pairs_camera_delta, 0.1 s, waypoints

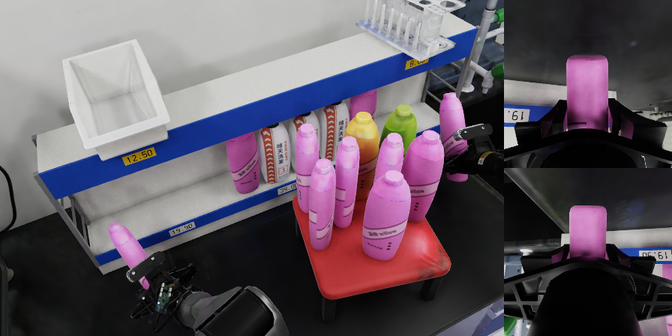R 540 -26 1105, -12 -13 98, -97 23 -9, 43. L -220 265 940, -47 5 88, -73 54 -43, 43. Camera 905, -10 -70 -71

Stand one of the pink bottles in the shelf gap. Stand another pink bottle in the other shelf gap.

R: position x=-5 y=-32 z=-10 rotation rx=+4.5 ry=-1.0 rz=+0.1 grip=-10 | L: position x=-15 y=-30 z=-15 rotation rx=+3.4 ry=-2.7 rz=+1.7 grip=-10
